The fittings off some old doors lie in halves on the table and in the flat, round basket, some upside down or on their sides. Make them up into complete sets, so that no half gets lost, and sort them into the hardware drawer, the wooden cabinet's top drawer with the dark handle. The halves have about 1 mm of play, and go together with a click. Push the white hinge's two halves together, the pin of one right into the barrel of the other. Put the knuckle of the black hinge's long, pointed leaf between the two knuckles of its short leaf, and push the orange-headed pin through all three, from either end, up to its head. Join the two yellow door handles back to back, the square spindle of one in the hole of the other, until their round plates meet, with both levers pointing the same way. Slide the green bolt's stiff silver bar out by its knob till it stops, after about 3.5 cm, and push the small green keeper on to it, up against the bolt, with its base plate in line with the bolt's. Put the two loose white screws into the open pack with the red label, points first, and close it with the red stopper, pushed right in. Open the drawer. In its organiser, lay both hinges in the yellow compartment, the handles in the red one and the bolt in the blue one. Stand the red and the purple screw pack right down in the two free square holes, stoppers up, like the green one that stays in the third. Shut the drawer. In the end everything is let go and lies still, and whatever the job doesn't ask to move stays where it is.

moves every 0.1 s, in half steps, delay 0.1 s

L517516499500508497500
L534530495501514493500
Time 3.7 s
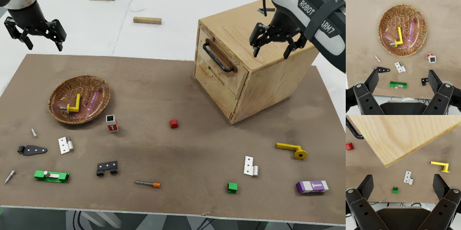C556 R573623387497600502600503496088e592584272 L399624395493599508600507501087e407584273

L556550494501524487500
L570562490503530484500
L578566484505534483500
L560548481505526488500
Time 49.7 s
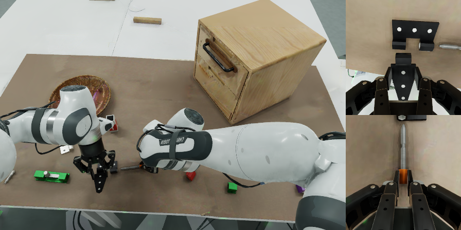C556 R470714337448585491484500599014e569591277 L434706322505591459598504521043e407582249

L525516511504504490490
L523512513504504490490
L523510513504504490490
L522510511504504490490
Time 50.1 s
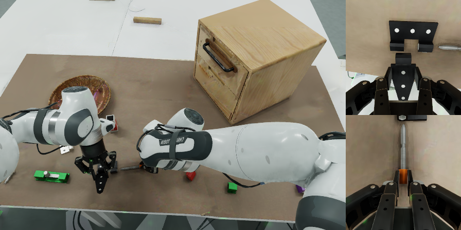C556 R470714337448585491484500599014e569591277 L435707322505591459598504521043e407582250

L522510511504502490490
L518508510502502491490
L510506506
L504504504
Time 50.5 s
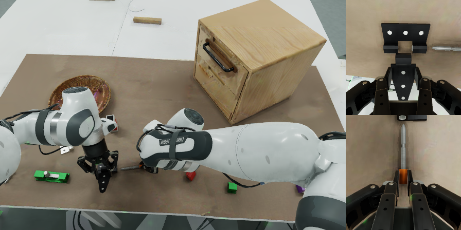C556 R470714337448585491484500599014e569591277 L437708323508591460598500519043e407582251

hold
hold
hold
hold
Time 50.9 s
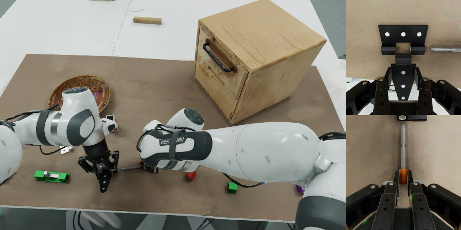C556 R470714337448585491484500599014e569591277 L437709323509591460598499519043e407582251

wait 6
L501496501501500496490
L506496502502500489490
L507498504504500480490
L509502502506500476490
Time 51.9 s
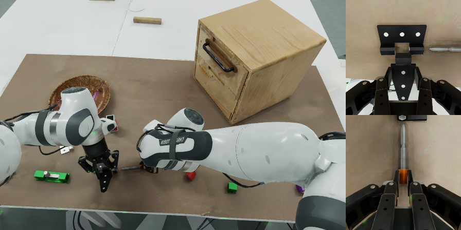C556 R470714337448585491484500599014e569591277 L438708324513591460598494519043e407582252

L504508498505500483490
L500514494504502490490
L499516492
L499516492
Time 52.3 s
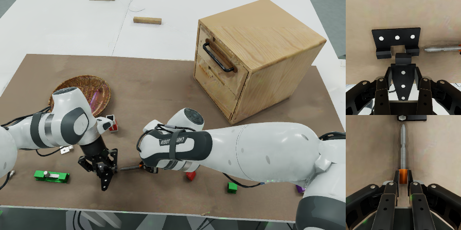C556 R470714337448585491484500599014e569591277 L439709324520590462597487519043e406582252

L499514492
L498512493
L495510493
L493510493
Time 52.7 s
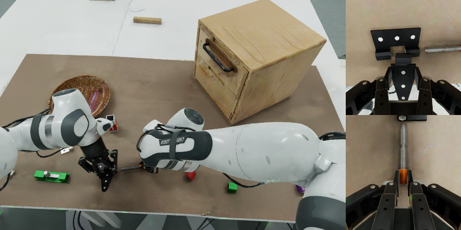C556 R470714337448585491484500599014e569591277 L439710324520590462597486518043e406582252

L490510494
L488510492
L488510492500500503490
L488512492
L491514492499500513490
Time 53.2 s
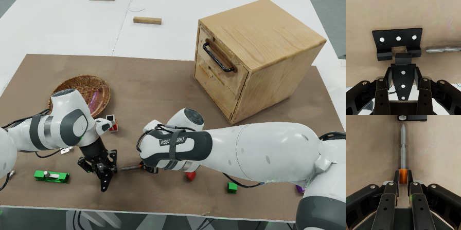C556 R470714336448585491484500599014e569591277 L438710324520590462597486519043e406582252

L491518492498500520490
L491522492497500524490
L493528493496500526490
L491530492497500521490
L491532492495500517490
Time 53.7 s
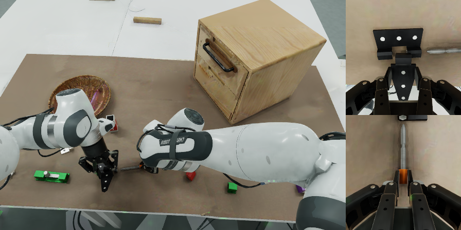C556 R470714336448585491484500599014e569591276 L439710324515591462598492519043e407582252

L491532492495500514490
L491532492497500513490
L491532492495500512490
L491532492495500512490
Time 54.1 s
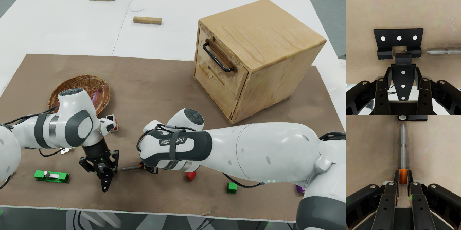C556 R470714336448585491484500599014e569591276 L439710324514591462598493519043e407582252

L491532492495500512490
L491532492495500512490
L491532492495502512490
L491532492495502512490
L491532492495502512490
L491532492495500512490
L491532492495500512490
L491532492495500512490
L491532492495502512490
L491528492496502510490
L493526493496502507490
L494518495496502502490
L497510495497502497490
L497504495498502493490
L498500493498500490490
L495500493497500492490
L491500492497500495490
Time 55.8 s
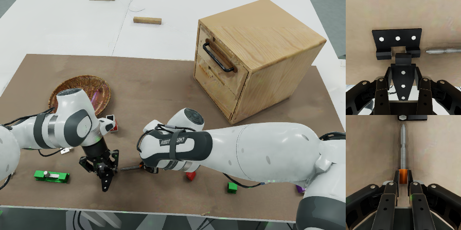C556 R470714336448585491484500599014e569591276 L439710325517591462598490519043e407582252

L490502491
L489504488498500496490
L491504486
L491504486
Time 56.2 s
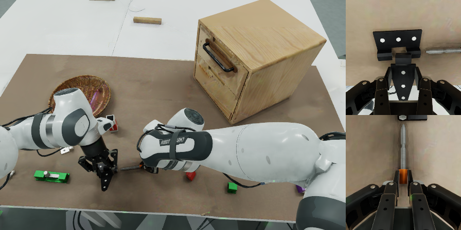C556 R470714337448585491484500599014e569591276 L438710325518591462598488519043e406582252

L491502489
L491502489
L492500491
L495500490
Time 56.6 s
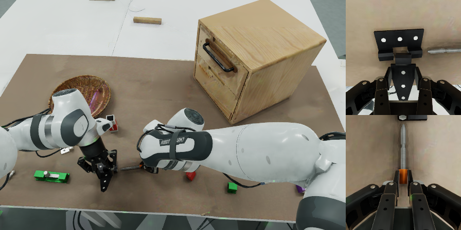C556 R470714337448585491484500599014e569591276 L438710324519590462597487519043e406582252

L497500492
L498500493
L500498494
hold
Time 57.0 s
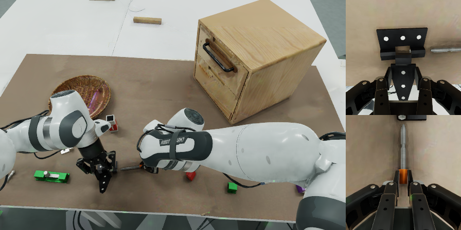C556 R470714337448585491484500599014e569591276 L437711323519590461597487519043e406582251

L503496503
L503496503
hold
hold
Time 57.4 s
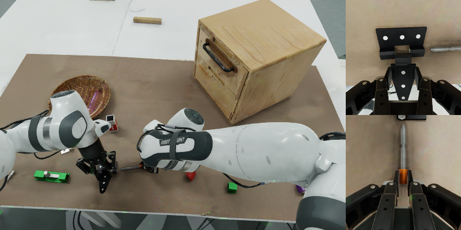C556 R470714337448585491484500599014e569591276 L437710323519590462597487519043e406582251

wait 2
L499500501499500501490
L499502501497502503490
L500504500496502507490
L497508500496502510490
L497512503495502514490
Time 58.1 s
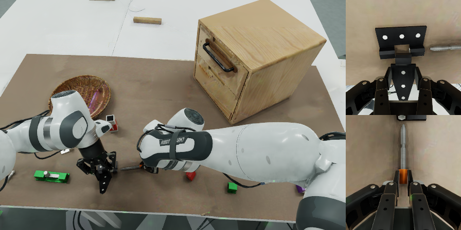C556 R470714337448585491484500599014e569591276 L438710322518590461598488518043e406582251

L495516503495502517490
L493520505495502517490
L493524507495500517490
L494524510495500514490
